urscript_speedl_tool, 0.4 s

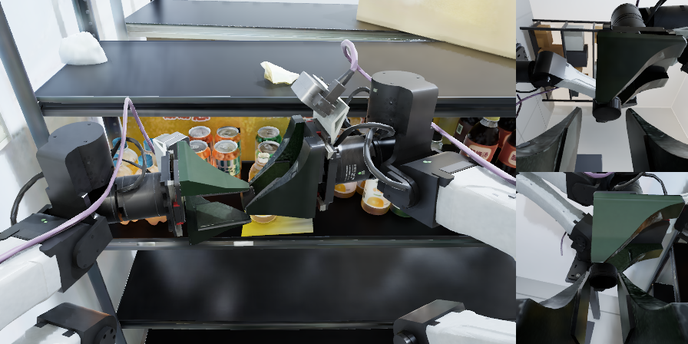R -4 294 356, -98 2 -21, -21 2 98, 28. L -23 300 354, 98 -1 20, -1 -100 2, 46. Camera 862, 0 59 81, 100 0 0

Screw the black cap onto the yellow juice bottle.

speedl(in_tool([0.000, 0.000, 0.000, 0.00, 0.00, 0.00]), a=5) # right
rq_move(255) # right
speedl(in_tool([0.000, -0.003, 0.001, 0.01, 0.00, -0.01]), a=5) # left
rq_move(119) # left
